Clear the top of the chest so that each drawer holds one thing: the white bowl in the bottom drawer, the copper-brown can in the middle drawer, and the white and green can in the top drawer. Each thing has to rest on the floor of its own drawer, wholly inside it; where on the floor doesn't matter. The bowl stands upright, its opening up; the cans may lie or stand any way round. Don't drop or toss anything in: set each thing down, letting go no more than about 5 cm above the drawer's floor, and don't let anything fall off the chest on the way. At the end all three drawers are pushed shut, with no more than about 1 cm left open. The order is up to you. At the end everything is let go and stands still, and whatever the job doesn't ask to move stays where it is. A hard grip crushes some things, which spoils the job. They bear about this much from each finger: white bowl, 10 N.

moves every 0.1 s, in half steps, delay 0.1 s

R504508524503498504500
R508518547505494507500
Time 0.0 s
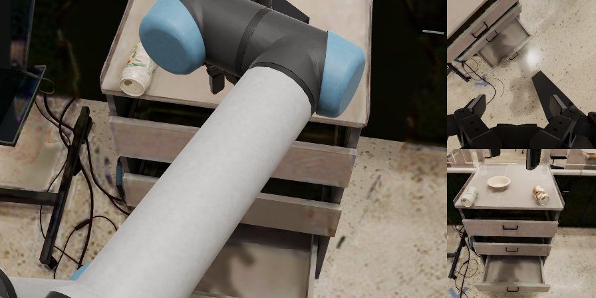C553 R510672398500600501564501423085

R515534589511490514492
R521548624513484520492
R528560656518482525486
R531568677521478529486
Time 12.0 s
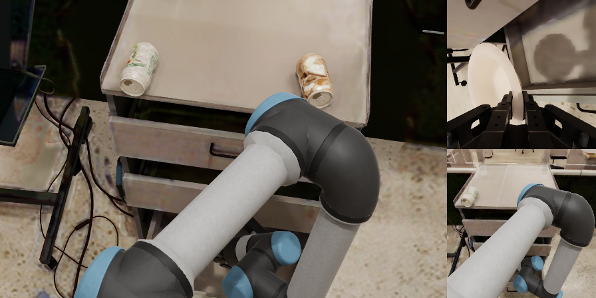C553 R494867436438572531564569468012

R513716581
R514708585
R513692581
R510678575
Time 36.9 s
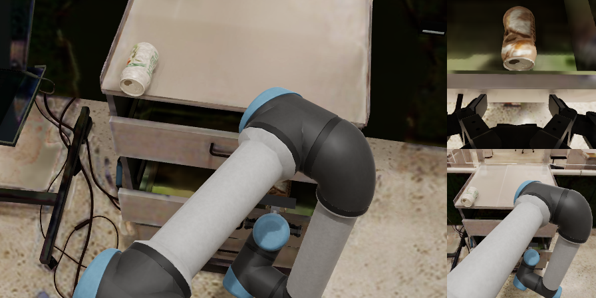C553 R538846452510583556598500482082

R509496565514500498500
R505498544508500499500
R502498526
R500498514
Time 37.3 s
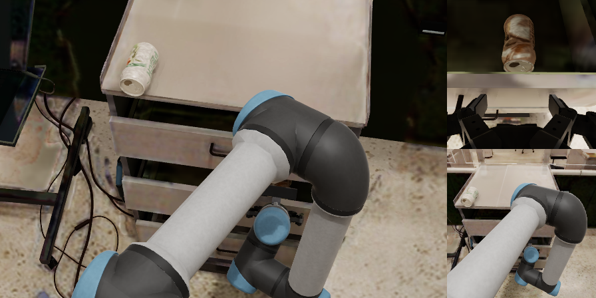C553 R540846459511579560598500482082

R499500508
R499500504
hold
hold
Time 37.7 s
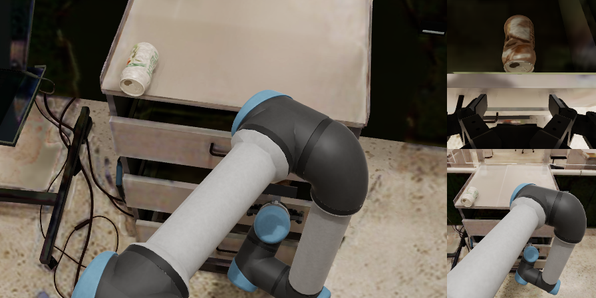C553 R539845460511579560598500482082

R489484482
R479470459
R460436428503504506500
R446406404506510509500
R434374406510530527487
R425350415515548544487
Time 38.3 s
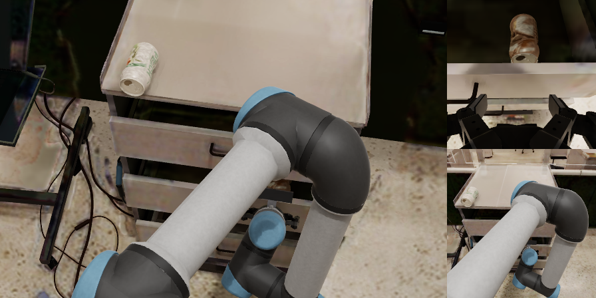C553 R534838451510579561598503480082

R425338437520566560477
R426334456524576569477
R428334469527582575478
R427336476527584577479
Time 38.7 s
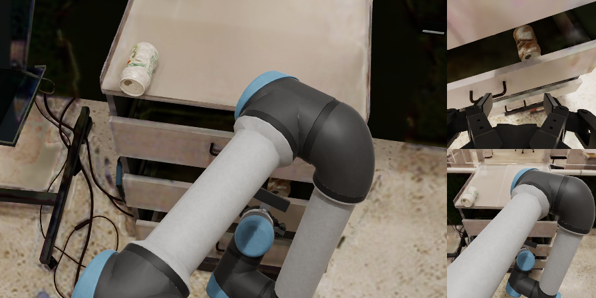C553 R525820444508576565585529455059

R428336480527586577478
R428338482527586579478
R428340492527586579479
R429342500529586578480
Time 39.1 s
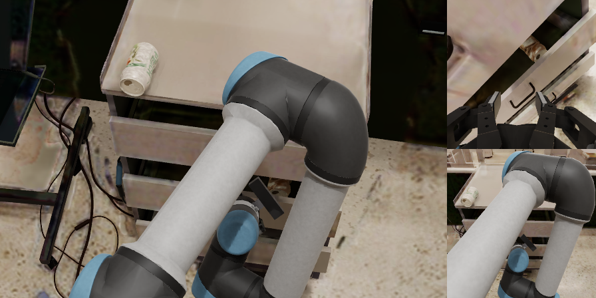C553 R515798442509570571544561434037

R429354536527584577487
R428364567527582575489
R446414590522564559500
R464462603515546542500
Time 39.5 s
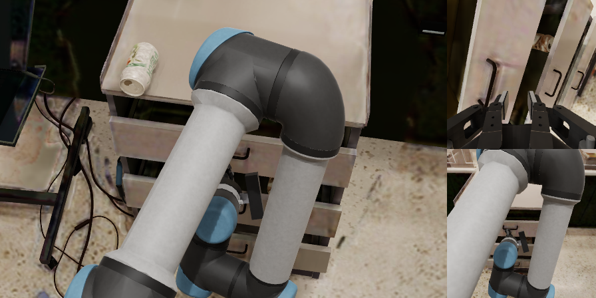C553 R507784447512566574505574433025

R483500596510528525500
R498524585506516513500
R505528568503508506500
R507528552
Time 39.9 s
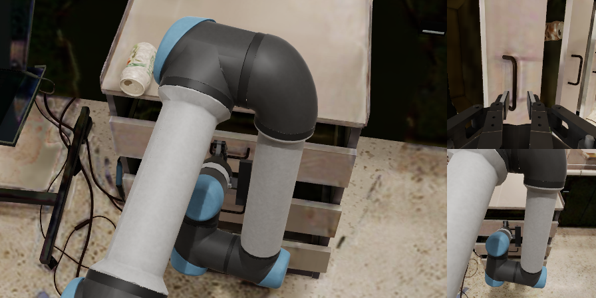C553 R505785458513564575490577436025

R505522532
R505514517
R503508508
R503506504
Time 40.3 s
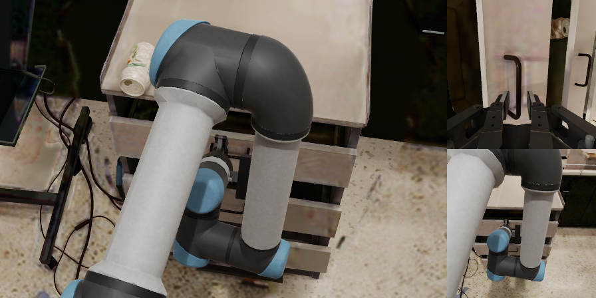C553 R505787462513564575489577437025

R502504500
hold
hold
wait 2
R502500500500500500489
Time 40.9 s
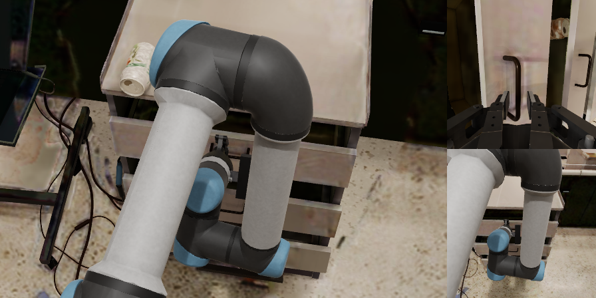C553 R506787462514564575489577437025

R500500502500500500489
R500500498500500500489
R499500496
R498500490496500501500
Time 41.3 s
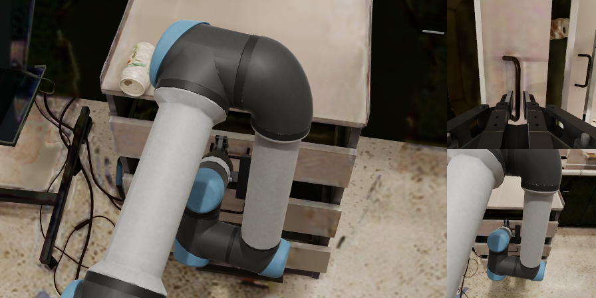C553 R506787462514564575489576437014

R497500484
R495500472492500501500
R494498466490500502500
R491498447484500503500
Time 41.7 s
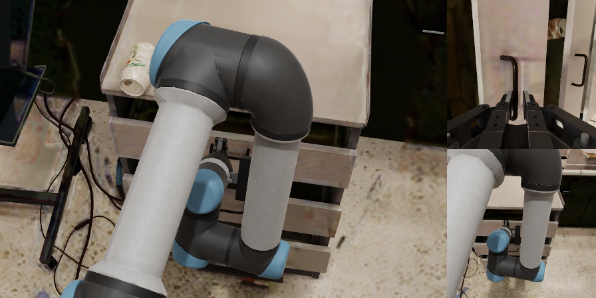C553 R505788460513566574489575435014

R489498433479500506500
R485500407473500507500
R482500390467500508500
R476500370461500507500
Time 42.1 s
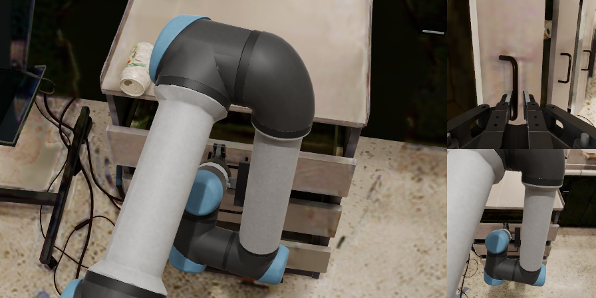C553 R504788451512573568487569428014

R474500354455500508500
R473502346453500508500
R472502342451500508500
R474502352455500509500
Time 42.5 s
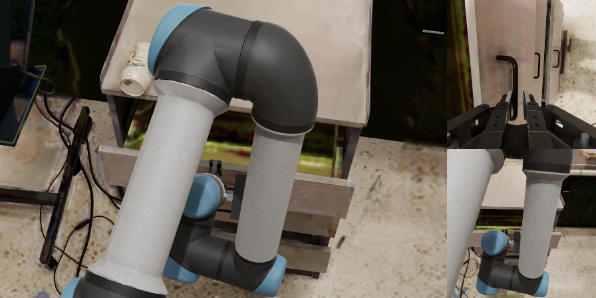C553 R501788435510584554485554417014

R475502362459500509500
R479502384465500508500
R484500401470500505500
R489498431480500503500
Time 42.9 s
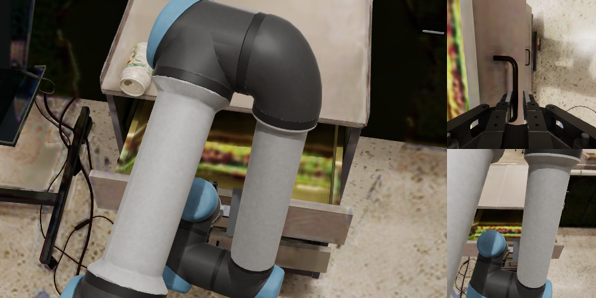C553 R498788419507592539484539410014

R492498455486500502500
R496498474492500501500
R498498488
R499498494
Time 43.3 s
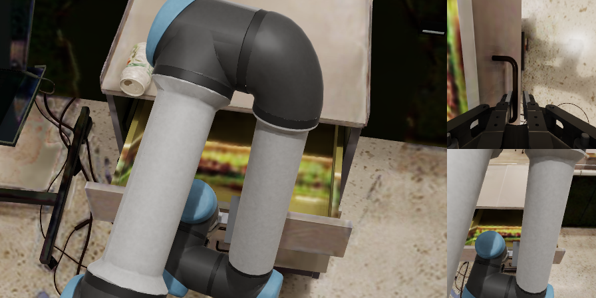C553 R497789414506594534483534408014

R500496498
R502496498
R502496498
R498474490
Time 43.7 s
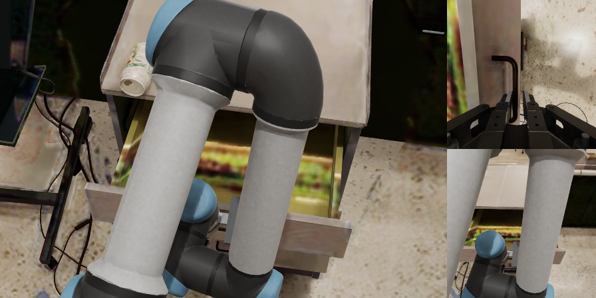C553 R497789414506594533483534407014

R497450482
R488410488499486496512
R481378493496470490512
R468358517493444485523
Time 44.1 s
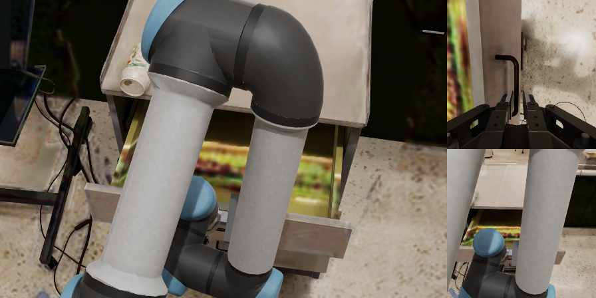C553 R496782412506594533486533407014

R458346537490424477523
R450342553488408474522
R445338562485400472522
R444336568485394470522
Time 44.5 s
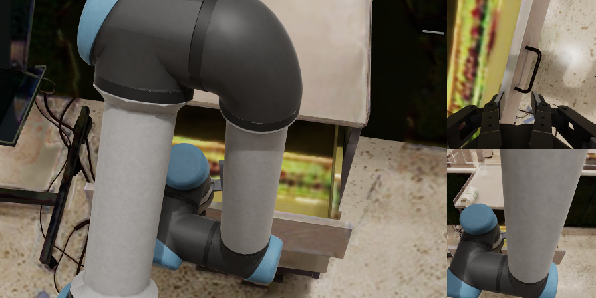C553 R491764417504595530519528406037

R443332572485392470521
R441332583485390470523
R436330592485390470521
R429338611485396472521
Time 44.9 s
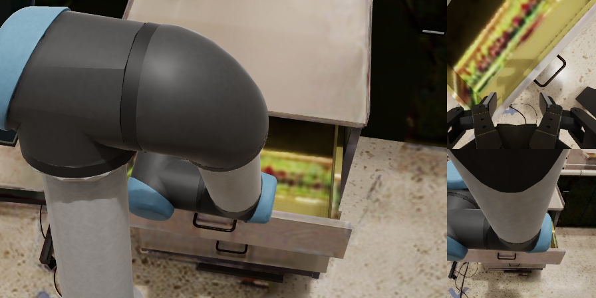C553 R485745426504597525562517423058

R424344626487400472520
R417366648490414475515
R412384665490426479514
R410414681493444485507
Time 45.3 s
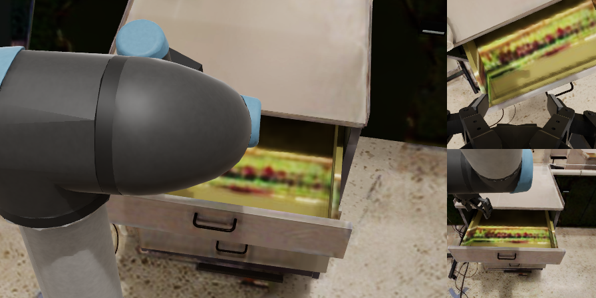C553 R476728441505598521588505453078

R408440692494460489506
R410464693497474494500
R412482693499486496500
R425494669500492498500
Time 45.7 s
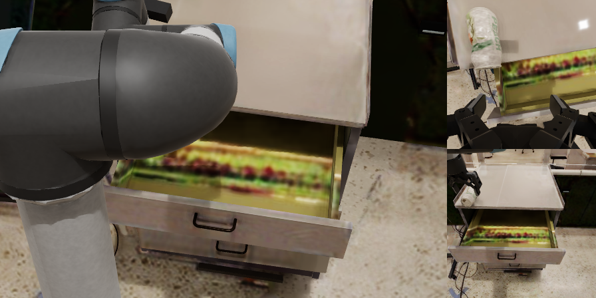C553 R466721463506598519595500468085

R435500647
R454502603
R468502566
R482500537
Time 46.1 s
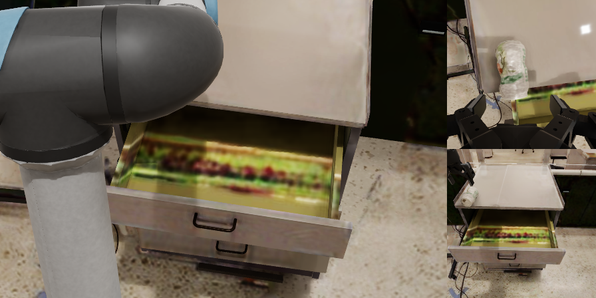C553 R459721479507598519595500469085

R489500520
R493500509
hold
hold
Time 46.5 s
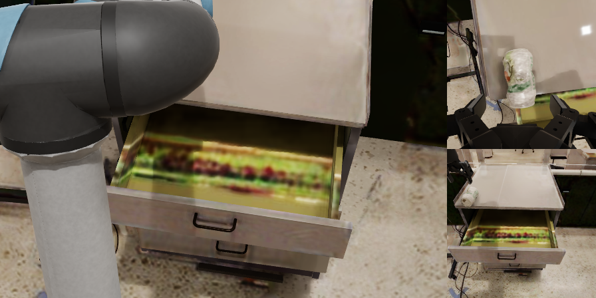C553 R457721482507598519595500469085

R503500493
R503500493
R503500493
R503498495
R504496497
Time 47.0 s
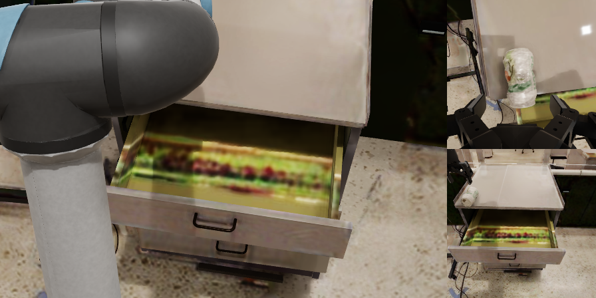C553 R457721482507598519595500469085

R502496500
hold
hold
hold
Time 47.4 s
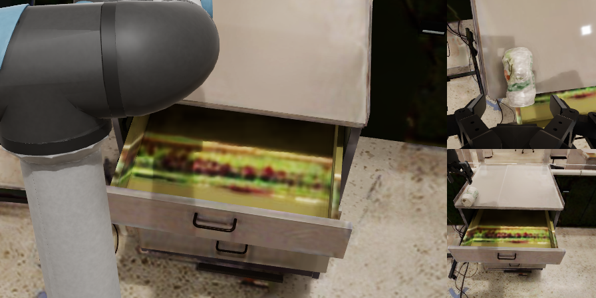C553 R457721482507598519595500469085

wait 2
R503520508500492500500
R509540515500486500500
R512570522500480500500
R515598528500478500500
R512612526500482500500
R510620525500488500500
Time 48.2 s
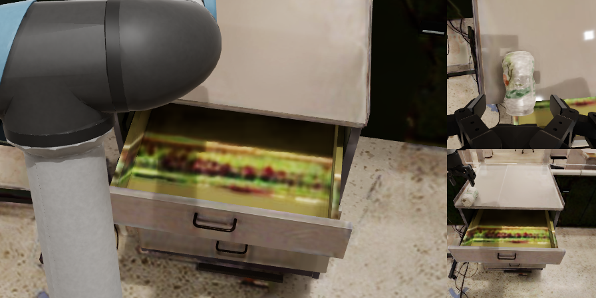C553 R459728485505598521597500477085

R508610521498494500500
R505598515
R504582512
R502566510
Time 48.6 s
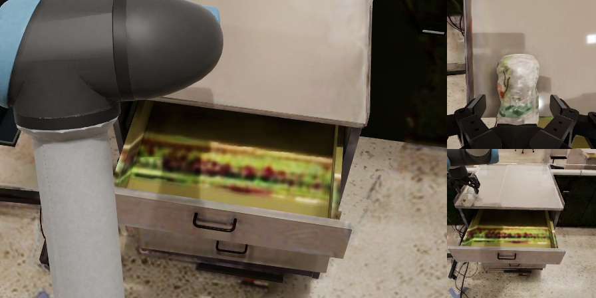C553 R460740487504598521598500480085

R501546508498500500460
R501532506500500500460
R500520502500500500460
R500514502
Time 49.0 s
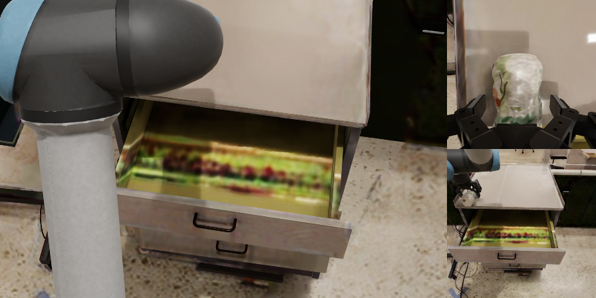C553 R460745488504598520598500480069

R500510500500498500460
R500510498498498500460
R500510498498500500460
R500508498498500500460
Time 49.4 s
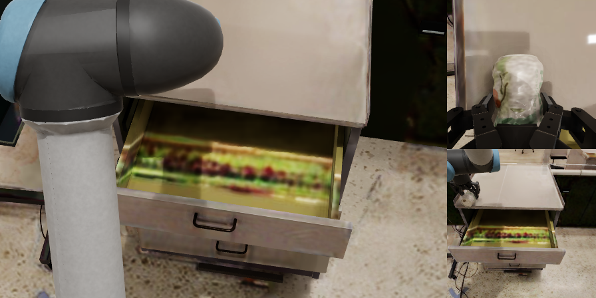C553 R460746488504598521598500480058

R500506498
R500504498
hold
hold
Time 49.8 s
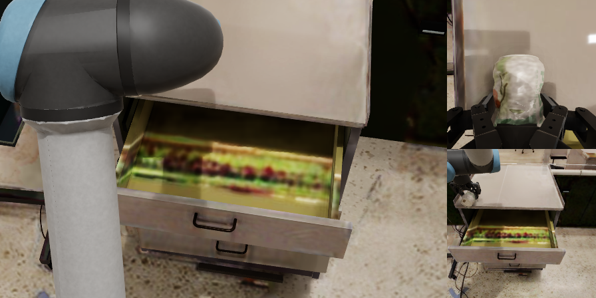C553 R460746488504598521598500480058

hold
R500476498
R500450498
R509408478
R517370459
R538382411
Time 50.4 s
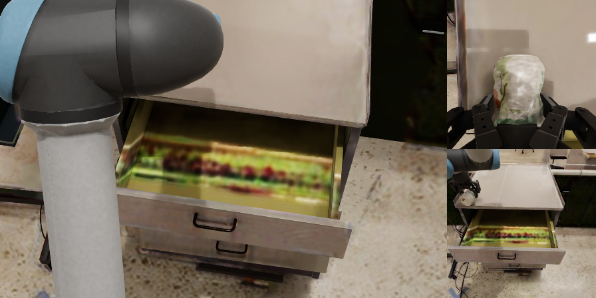C553 R460740487504598520598500480057

R555408367502498500490
R570454334
R577490315502496500490
R570548334
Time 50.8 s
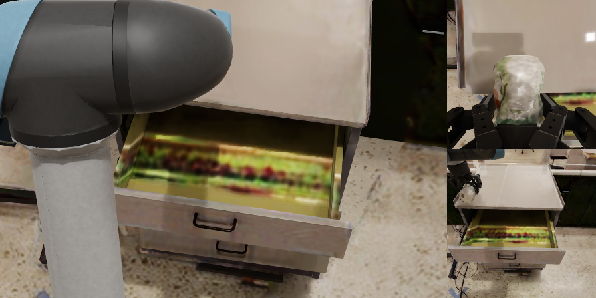C553 R467731471504598520598500481057

R560592358
R541632404
R525658441
R514674471
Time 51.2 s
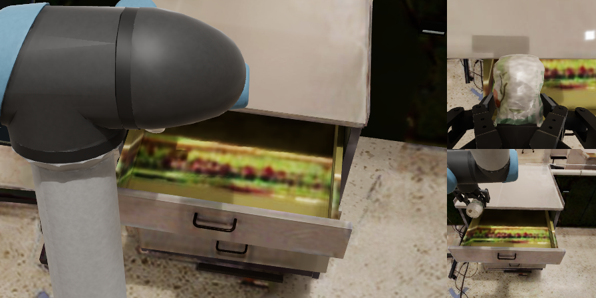C553 R474743456504598520598500482057

R506684487
R503690495
R502692500
R502686502
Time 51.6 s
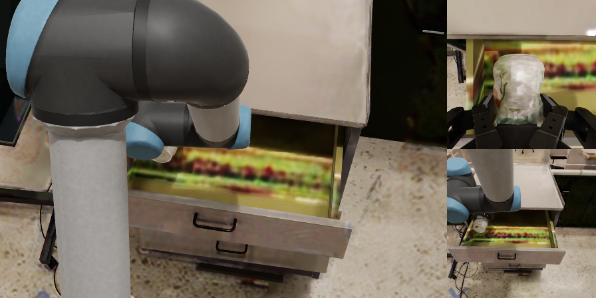C553 R475766454504598520598500482057

R501680504
R501650504
R501622504
R501590504
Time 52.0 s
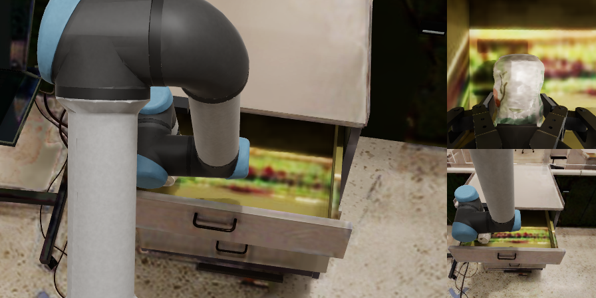C553 R475787454504598520598500482057

R501568504
R501542504
R499524504
R499510506500500502525
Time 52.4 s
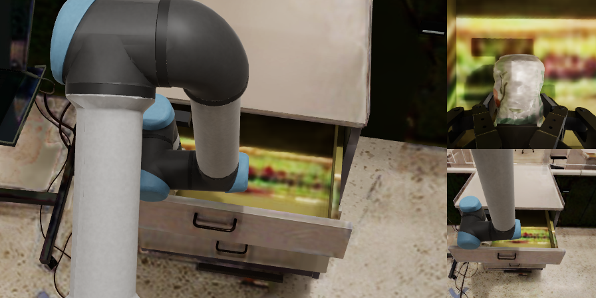C553 R475795454504598520598500482057

R499504506500500502525
R499500506500500500525
R501498504500500500525
R501498504500500500520
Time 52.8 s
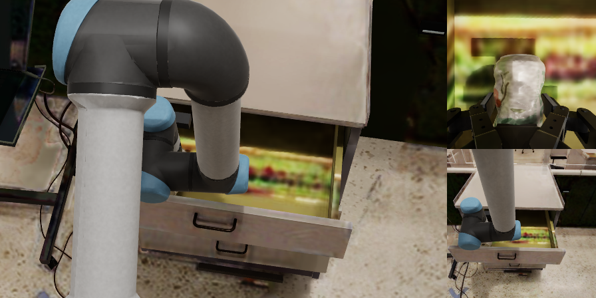C553 R475796455503598520598500482080

R500498502500500500505
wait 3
R499472496
R499446494
R497400482
